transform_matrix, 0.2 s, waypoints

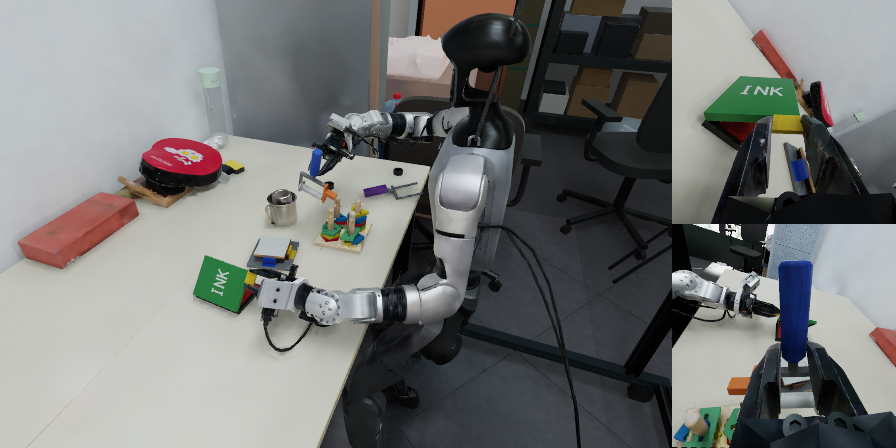R 313 24 196, 17 96 -24, 95 -10 29, 20. L 346 271 70, 99 -12 -1, -7 -62 78, 24. Camera -16 792 627, 28 -77 -57, -94 -35 0
right matrix: -0.256 0.952 0.170 0.313 0.275 -0.097 0.957 0.024 0.927 0.291 -0.236 0.196; gripper: 0.020
left matrix: 0.097 -0.066 0.993 0.346 0.776 -0.620 -0.117 0.271 0.624 0.782 -0.009 0.070; gripper: 0.024

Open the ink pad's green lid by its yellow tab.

right matrix: -0.254 0.953 0.165 0.313 0.272 -0.093 0.958 0.024 0.928 0.288 -0.236 0.195; gripper: 0.000
left matrix: 0.115 -0.026 0.993 0.349 0.928 -0.353 -0.117 0.291 0.354 0.935 -0.016 0.078; gripper: 0.019
